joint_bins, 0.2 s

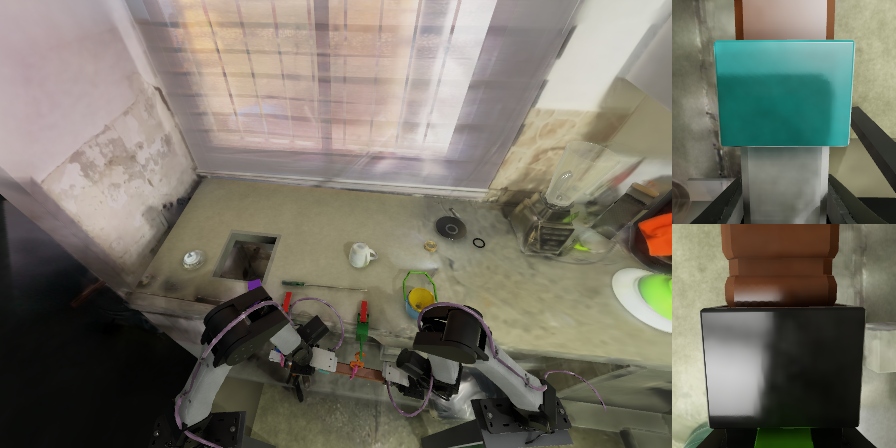R joints 61 144 29 47 -1 -17, 127 -148 -174, 15 34 -93, 97 -21 8, 32. L joints -52 129 47 1 5 50, 183 136 -128, 2 -17 -98, -98 20 -6, 30. Camera -79 64 875, 64 -3 -77, -4 -100 0

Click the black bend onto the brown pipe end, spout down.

129 126 131 123 128 129 59 128 128 128 128 128 128 55
